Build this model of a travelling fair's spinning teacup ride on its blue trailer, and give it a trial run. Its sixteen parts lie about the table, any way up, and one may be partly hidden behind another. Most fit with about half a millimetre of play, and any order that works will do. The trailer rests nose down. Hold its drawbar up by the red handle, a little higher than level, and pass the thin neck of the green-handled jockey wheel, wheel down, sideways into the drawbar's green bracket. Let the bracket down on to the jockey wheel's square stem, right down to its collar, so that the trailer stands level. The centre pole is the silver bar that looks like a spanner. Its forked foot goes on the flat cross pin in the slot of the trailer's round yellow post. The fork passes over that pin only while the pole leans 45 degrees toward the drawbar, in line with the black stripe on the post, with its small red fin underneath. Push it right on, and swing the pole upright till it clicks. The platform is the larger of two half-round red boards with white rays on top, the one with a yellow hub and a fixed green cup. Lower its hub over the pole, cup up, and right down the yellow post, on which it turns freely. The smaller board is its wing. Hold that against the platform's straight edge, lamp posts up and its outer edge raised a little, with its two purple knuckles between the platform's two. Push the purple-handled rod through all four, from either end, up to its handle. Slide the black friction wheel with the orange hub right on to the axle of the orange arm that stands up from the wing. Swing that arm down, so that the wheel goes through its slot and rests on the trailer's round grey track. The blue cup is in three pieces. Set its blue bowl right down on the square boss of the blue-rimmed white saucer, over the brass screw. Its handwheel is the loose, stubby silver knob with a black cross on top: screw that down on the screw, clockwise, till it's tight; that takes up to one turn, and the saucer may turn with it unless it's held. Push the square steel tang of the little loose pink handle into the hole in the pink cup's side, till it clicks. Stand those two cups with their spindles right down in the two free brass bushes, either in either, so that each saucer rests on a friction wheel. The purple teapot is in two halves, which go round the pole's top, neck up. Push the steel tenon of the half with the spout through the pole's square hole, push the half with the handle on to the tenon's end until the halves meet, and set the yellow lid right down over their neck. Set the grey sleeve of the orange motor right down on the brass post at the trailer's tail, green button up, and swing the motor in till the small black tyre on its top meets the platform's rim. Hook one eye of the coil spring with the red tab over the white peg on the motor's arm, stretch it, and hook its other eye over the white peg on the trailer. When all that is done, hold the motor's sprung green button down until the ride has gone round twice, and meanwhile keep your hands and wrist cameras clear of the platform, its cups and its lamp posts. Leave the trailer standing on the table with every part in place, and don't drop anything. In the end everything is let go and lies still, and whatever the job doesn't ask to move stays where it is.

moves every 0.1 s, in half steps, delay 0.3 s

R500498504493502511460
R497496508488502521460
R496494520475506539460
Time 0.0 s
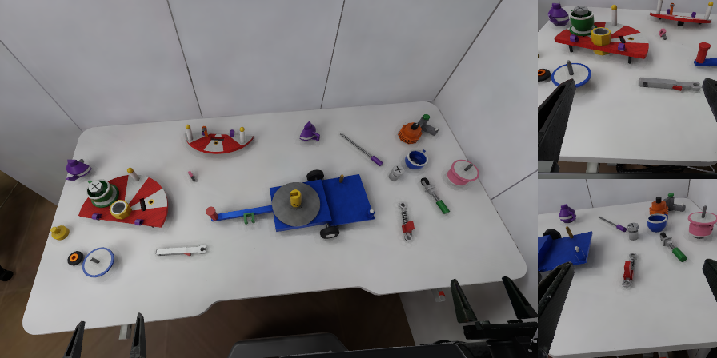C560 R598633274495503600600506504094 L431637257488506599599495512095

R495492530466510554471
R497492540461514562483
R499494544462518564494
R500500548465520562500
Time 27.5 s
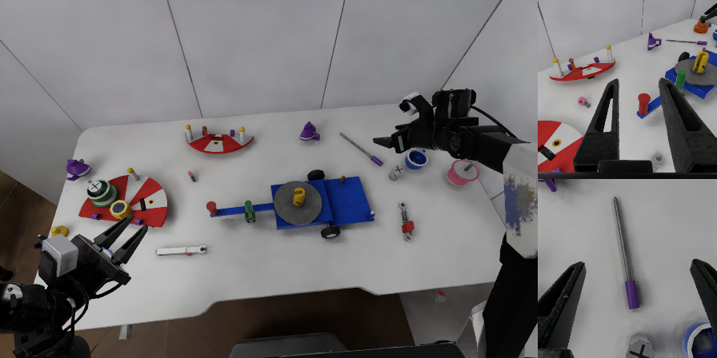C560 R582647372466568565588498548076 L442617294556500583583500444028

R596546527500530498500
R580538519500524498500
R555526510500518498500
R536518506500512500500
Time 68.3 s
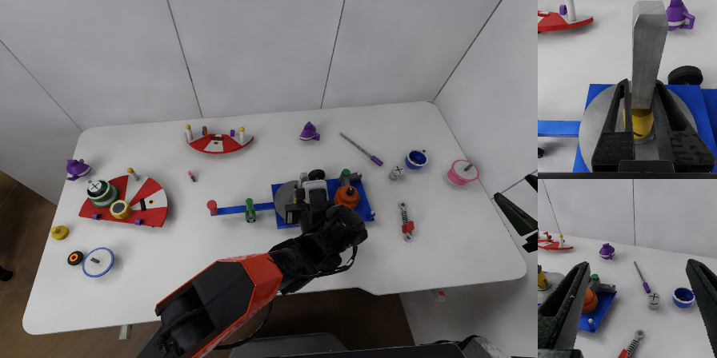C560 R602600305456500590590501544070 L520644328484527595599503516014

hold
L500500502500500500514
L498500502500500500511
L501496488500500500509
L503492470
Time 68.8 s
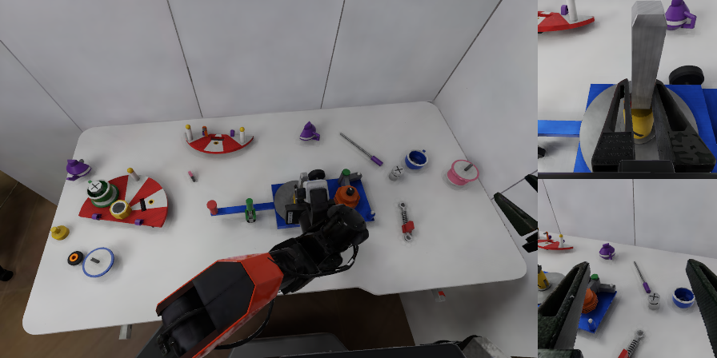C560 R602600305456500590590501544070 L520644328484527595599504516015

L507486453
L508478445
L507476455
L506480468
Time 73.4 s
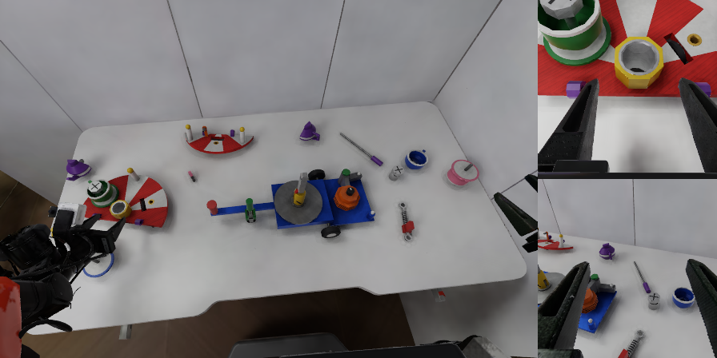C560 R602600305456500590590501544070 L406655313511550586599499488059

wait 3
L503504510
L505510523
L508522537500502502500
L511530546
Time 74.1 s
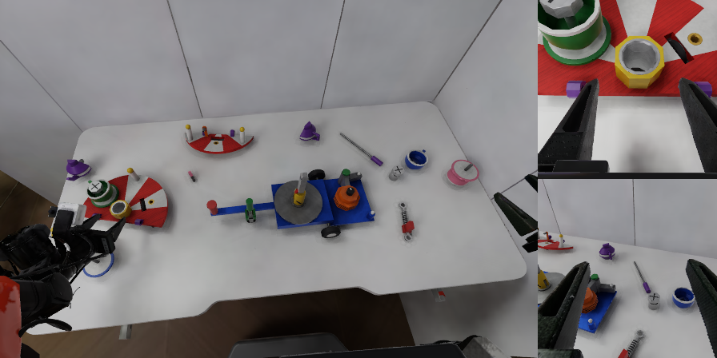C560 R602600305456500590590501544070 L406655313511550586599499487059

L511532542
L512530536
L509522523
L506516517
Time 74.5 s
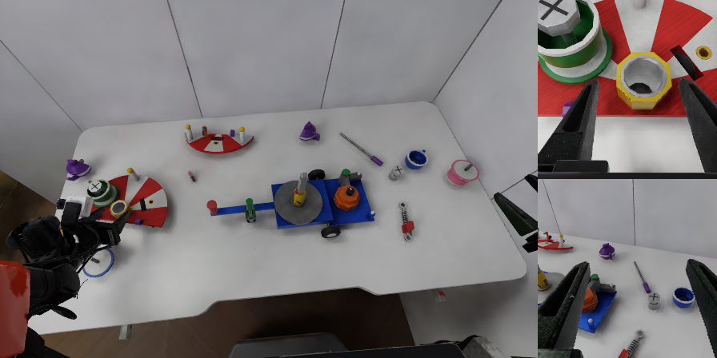C560 R602600305456500590590501544070 L406658319511549586599500487059

L503508508
L502504504
hold
hold
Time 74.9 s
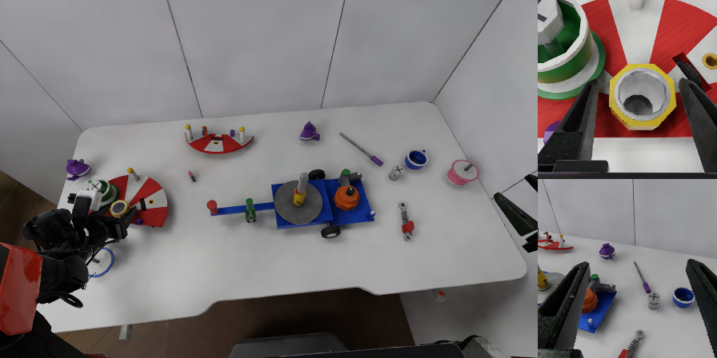C560 R602600305456500590590501544070 L407661323512550586599500486059

hold
L500498502500500500469
L502500502500500500469
L500500502500500500480
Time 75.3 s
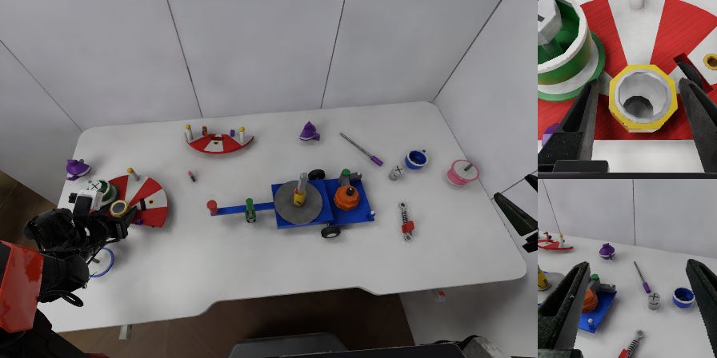C560 R602600305456500590590501544070 L407662324512550586599500486059

L502500500500500500486
L502500500500500500486
L500500500500500500486
hold
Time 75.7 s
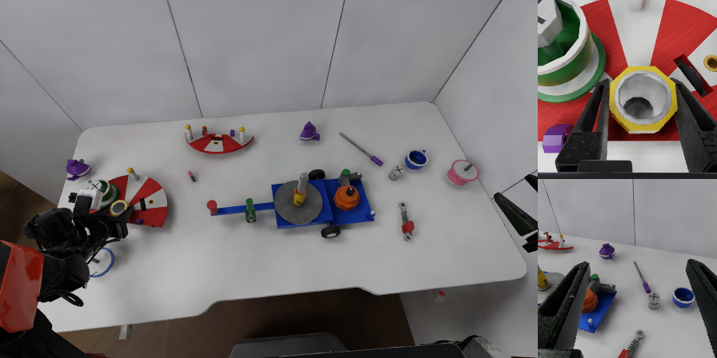C560 R602600305456500590590501544070 L407662324512550586599500486042

hold
L500484498
L498468498
L498450500
L496434504506500503490
L495432507511500505490
L495436509513500508490
L495454507511500505490
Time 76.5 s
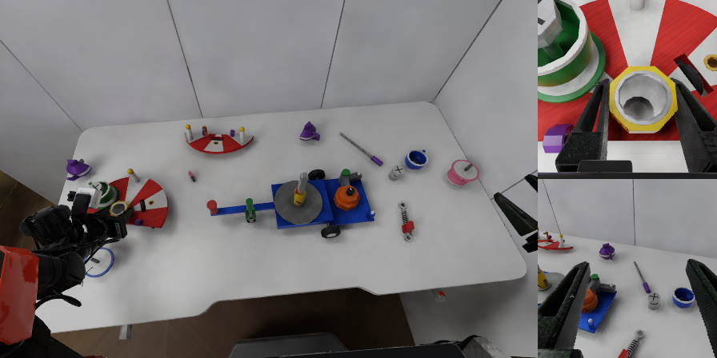C560 R602600305456500590590501544070 L408660322513555583599496487042

L495466507509500505490
L495472509509502505490
L495474507510502503490
L495474507510500503490
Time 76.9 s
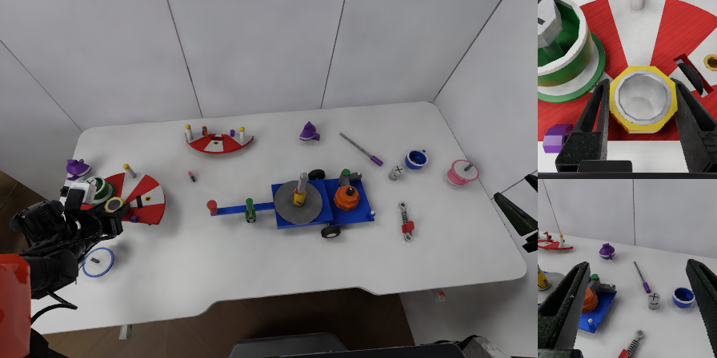C560 R602600305456500590590501544070 L408655323512554583599497487042

L495476507510500503490
L495480507507500505490
L498488504
L498492502
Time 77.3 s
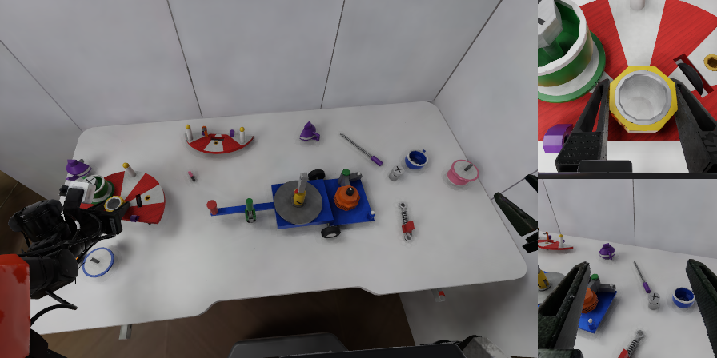C560 R602600305456500590590501544070 L408654323513552584599498487042

L498496502
hold
hold
hold
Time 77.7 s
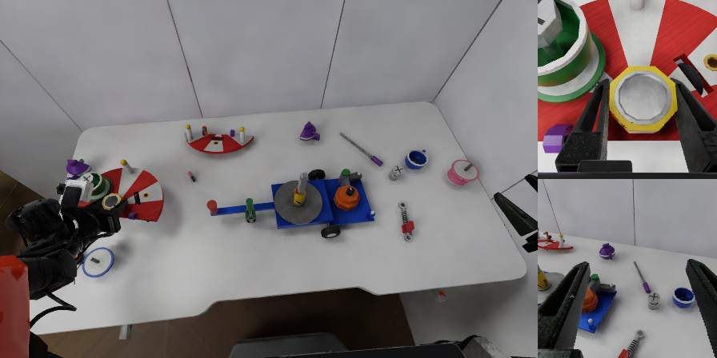C560 R602600305456500590590501544070 L408652324512551585599499487042

hold
L518490502
R500500502 L536480506
L576458507
L606440506500506500490
L624424506502510500490
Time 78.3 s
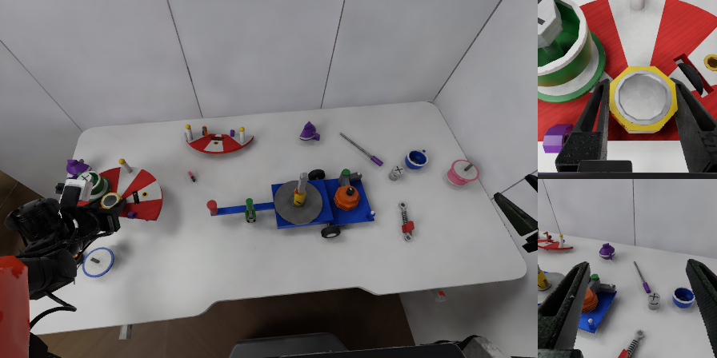C560 R601600305456500590590501544070 L408651324510551586599500488042

L630416507506510503490
L630416505506508503490
L633418501504510500490
L635418501504510500490
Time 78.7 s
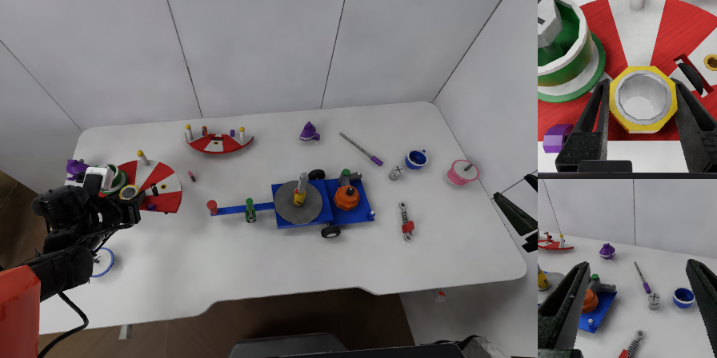C560 R601600306456500590590501544070 L423642325509553584599500490042

L633420501504510500490
L635428501502510500490
L637436502502510500490
L641456502500508500490
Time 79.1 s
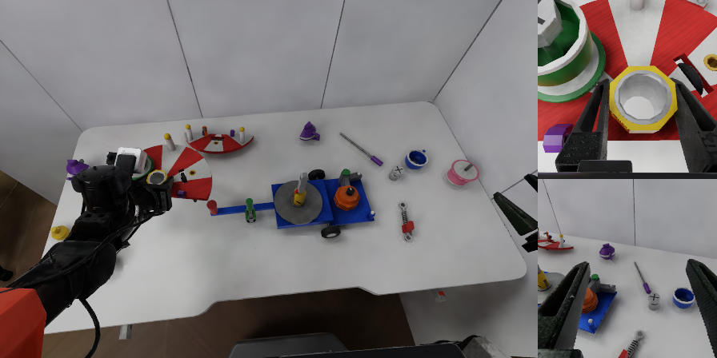C560 R601600306456500590590501544070 L444629327509552585599501489042

L647476501498508500490
L651494501496510502490
L651504503496510504490
L651510503495508506490
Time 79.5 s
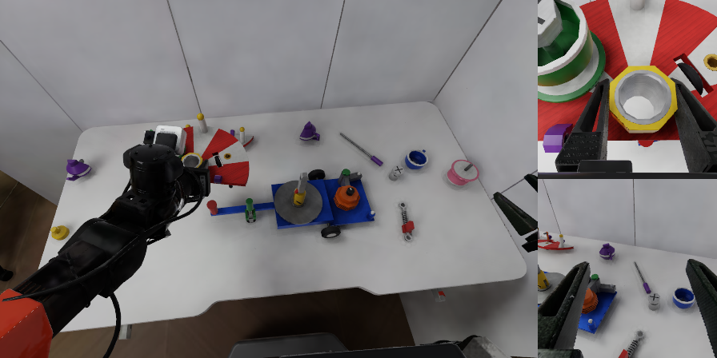C560 R601600306456500590590501544070 L466616328510550586599500489042

L649514503495506506490
L647516503493506505490
L643520502493506505490
L621532502495504506490
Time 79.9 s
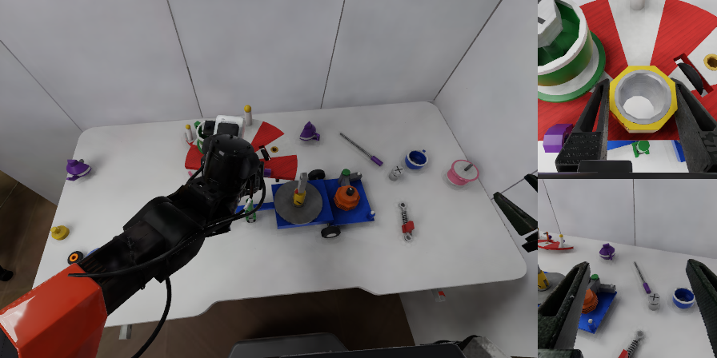C560 R601600306456500590590501544070 L488612329511549586599500487042

L601546500495504507490
L566552500495502509490
L542544499495500507490
L518530498497500506490
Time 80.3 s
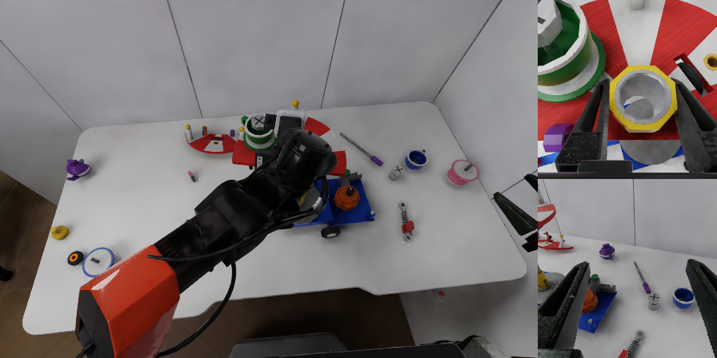C560 R601600306456500590590501544070 L513610329514549586599499484042

L504514498
L498504500
hold
hold
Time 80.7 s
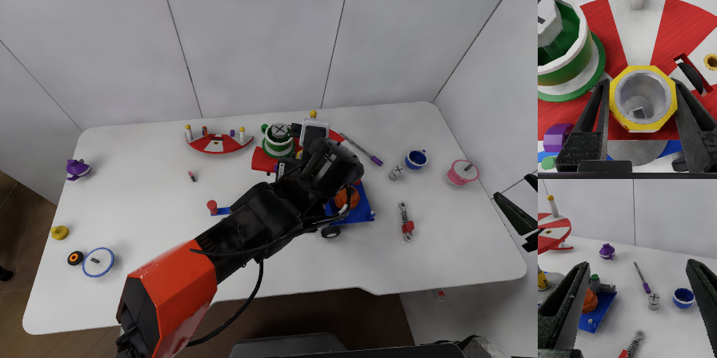C560 R601600306456500590590501544070 L521616329514552585599501483042

L496506498500496500490
L494512495
L497510494
L498506496
L498504498
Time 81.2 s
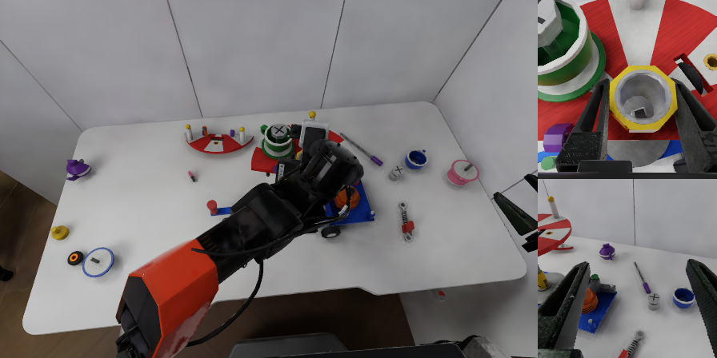C560 R601600306456500590590501544070 L520617330513552585599502484042

L498510498
L496514498
L496512500
L496508500
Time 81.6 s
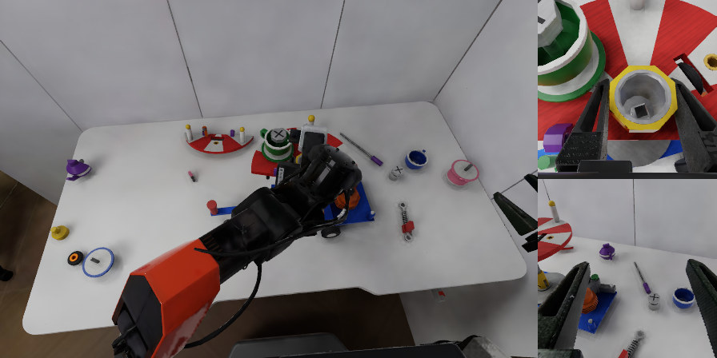C560 R601600306456500590590501544070 L520620329513552585599502484042

L496508500
L498510498
L498512498
L498514500
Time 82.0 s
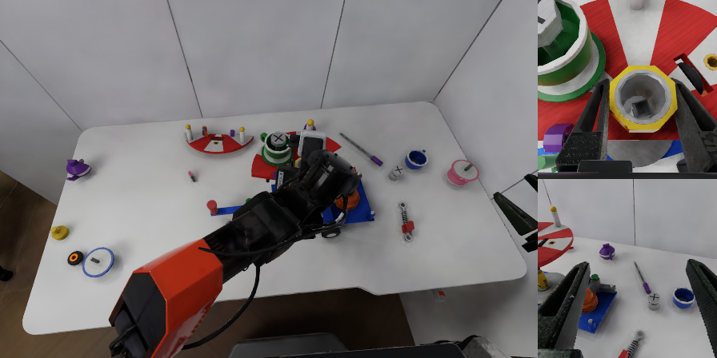C560 R601600306456500590590501544070 L520623329513552585599502484042

L496514500502498500490
L496510498
L496510498
L498508500
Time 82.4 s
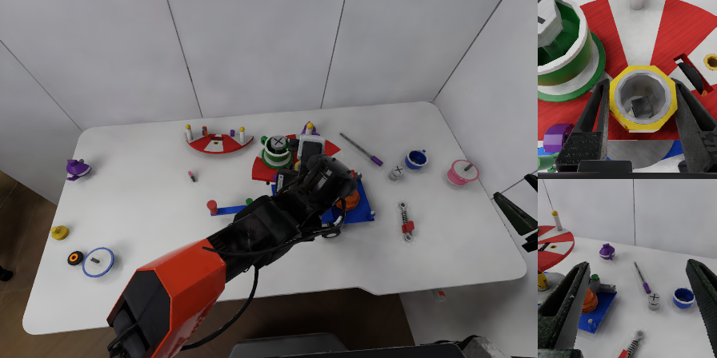C560 R601600306456500590590501544070 L520626329513551585599502484042

L498512500
L498514500
L496514500
L496512500
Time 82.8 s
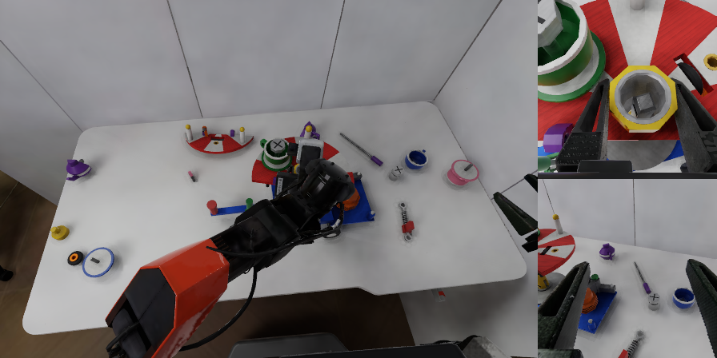C560 R601600306456500590590501544070 L520628329512551585599502485042

L498512500
L498514500
L498516500
L498518498
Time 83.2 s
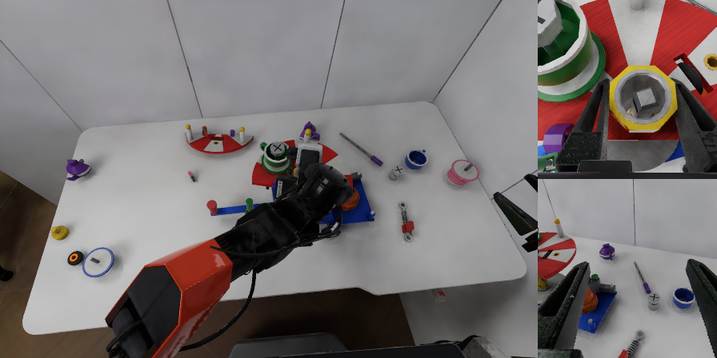C560 R601600306456500590590501544070 L520631329512551585599502485042

L498518498
L498514500
L498510500
L498506500
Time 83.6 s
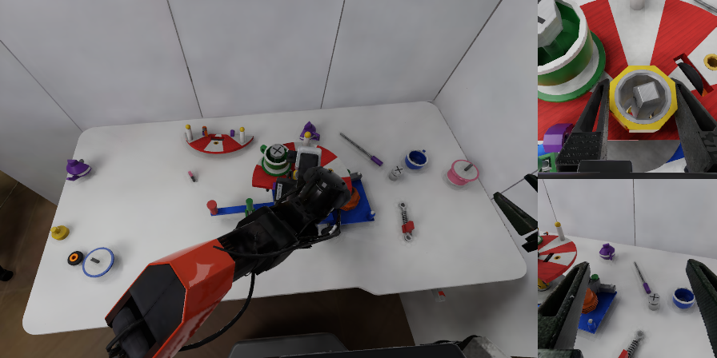C560 R601600306456500590590501544070 L520633329513551585599501485042

hold
hold
hold
hold
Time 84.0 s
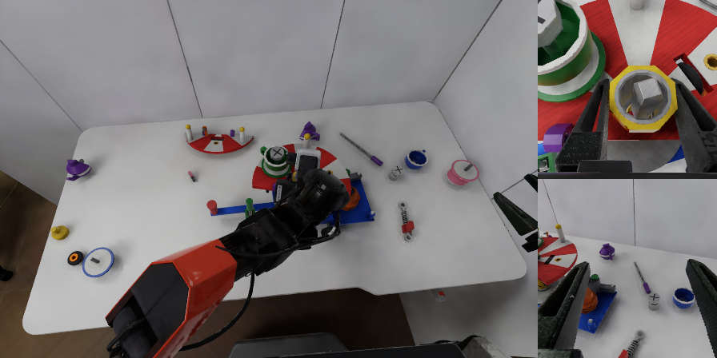C560 R601600306456500590590501544070 L520634329512551585599501485042

L500506500
L502512500
L502516502
L502520502498502500490
L500520500
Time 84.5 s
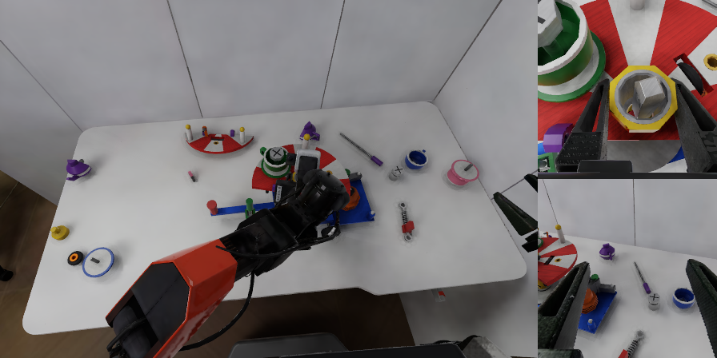C560 R601600306456500590590501544070 L520635329512551585599502485042

L500520500
L500516500
L500516500
L500518500
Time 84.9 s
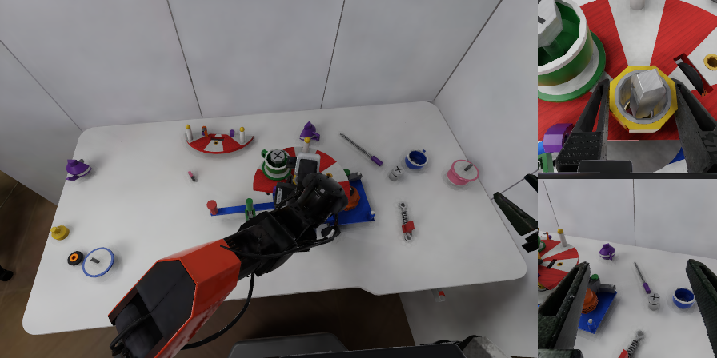C560 R601600306456500590590501544070 L520638329513551585599501484042

L500516500
L500518500
L500520500
L500518500
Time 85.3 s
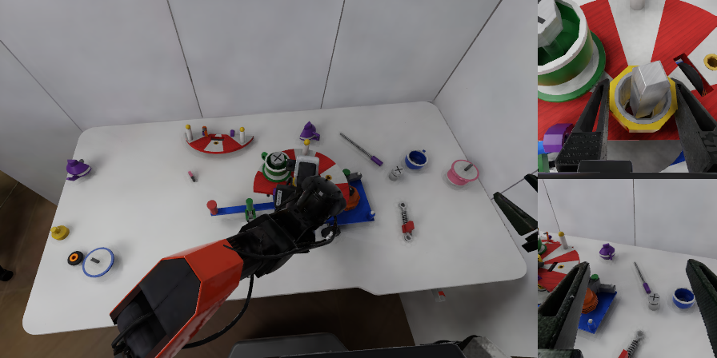C560 R601600306456500590590501544070 L520639329513551585599501484042

L500518500
L498518500
L498516500
L498516500
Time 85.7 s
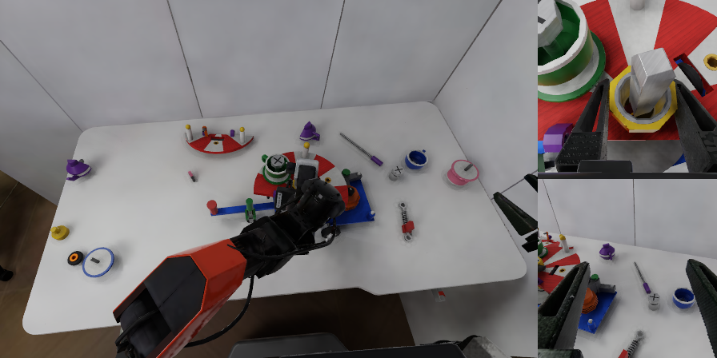C560 R601600306456500590590501544070 L520642329513551585599501484042

L500518500
L500518500
L500520500
L500520500
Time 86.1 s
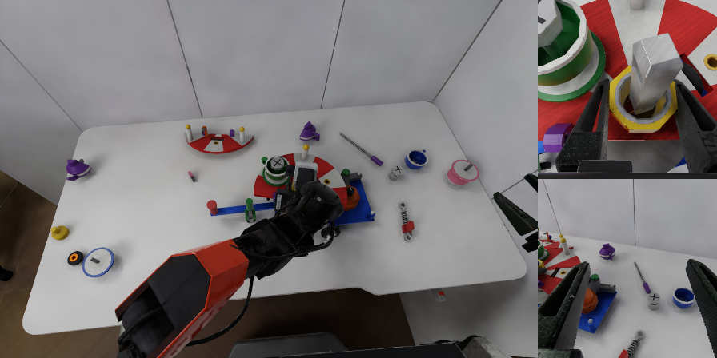C560 R601600306456500590590501544070 L520645329513551585599501484042

L500518500
L498518500
L498518500
L498516500
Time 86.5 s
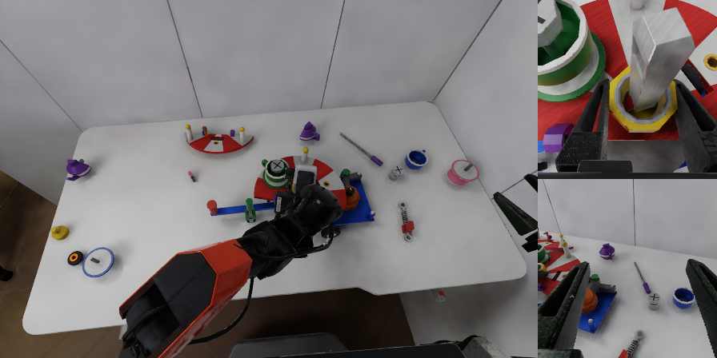C560 R601600306456500590590501544070 L520647329513551585599501484042

L500512500
L500508500
L500506500
L498504500
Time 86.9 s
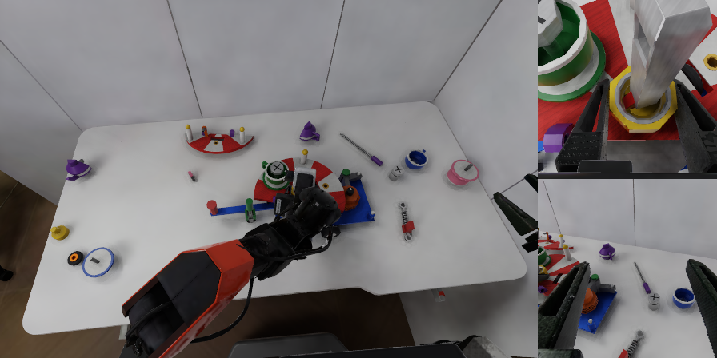C560 R601600306456500590590501544070 L520649329513551585599501484042

L500504500
L500504500
L498504500
hold
L500502500500500502514
L500502500500500502511
L498504500498500502508
L496512496
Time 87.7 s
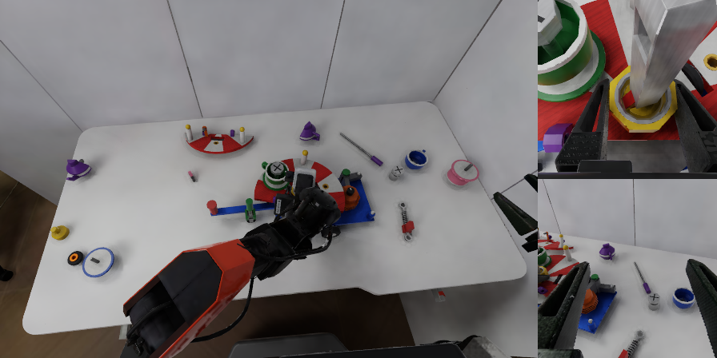C560 R601600306456500590590501544070 L520650329513551585599501484043

L498510498
L500508498
L500500484
L497490470
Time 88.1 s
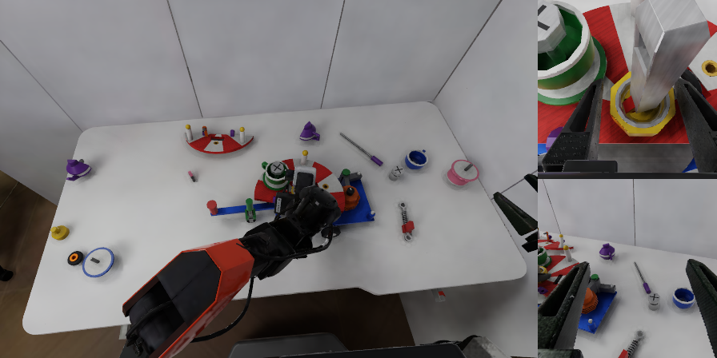C560 R601600306456500590590501544070 L520649330513550586599501484052

L495478455
L498466447
L499466458
L499472470
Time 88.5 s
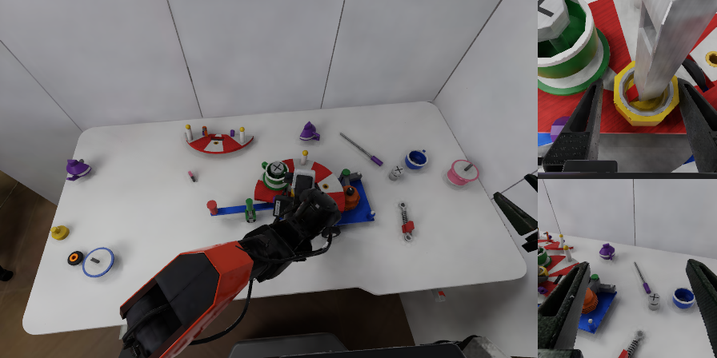C560 R601600306456500590590501544070 L519649327512551585599502485052

L500484484
L501492492
L500498496
hold
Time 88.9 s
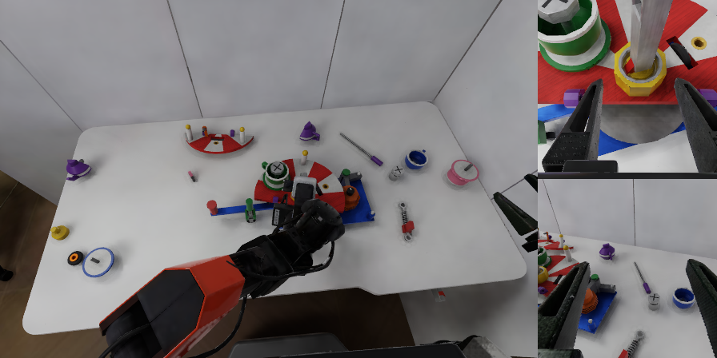C560 R601600306456500590590501544070 L519645321513551585599501484052

hold
L499498494500500500507
L499496492500500500507
L499494492500500498505
L499494492
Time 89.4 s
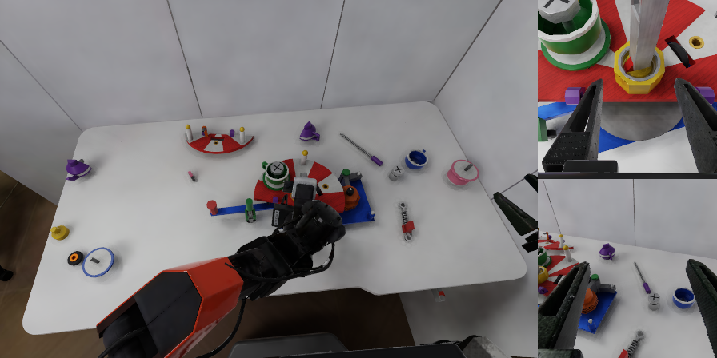C560 R601600306456500590590501544070 L519644320513551585599501484054

L501496494
hold
hold
hold
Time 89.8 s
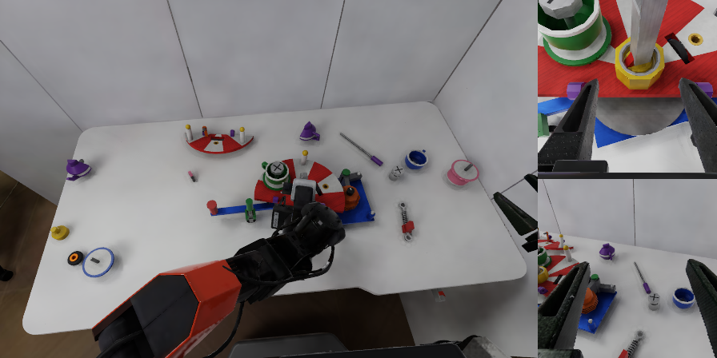C560 R601600306456500590590501544070 L518643319513551585599501484059

hold
L501508512
L501518522
L504528537
L504536549
L505536547
L503536541
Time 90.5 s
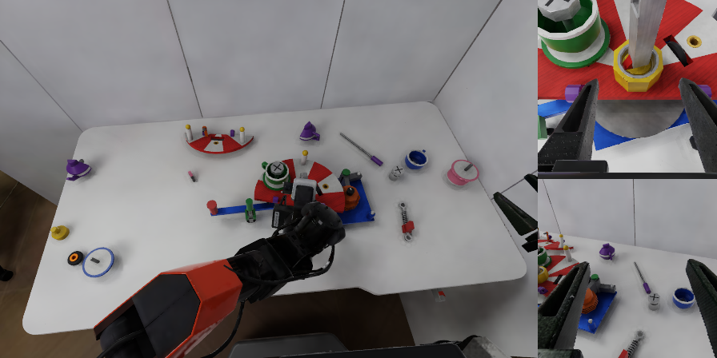C560 R601600306456500590590501544070 L519644320513550585599501484059

L503528529
L502522520
L501514512
L499508506
